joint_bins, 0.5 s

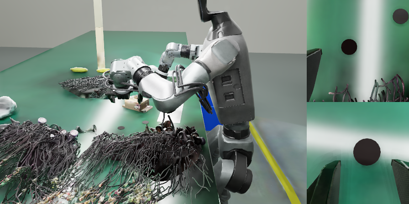R joints -29 -54 2 6 25 69 37, 278 -303 30, 38 11 -92, 23 -97 -2, 40. L joints -60 50 -32 -10 -12 55 -71, 295 62 117, 7 -61 -79, -99 -12 0, 82. Camera 32 901 468, 19 -91 -37, -98 -20 0

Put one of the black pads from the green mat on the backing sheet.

129 128 128 128 128 127 129 124 128 128 128 128 128 128 128 255
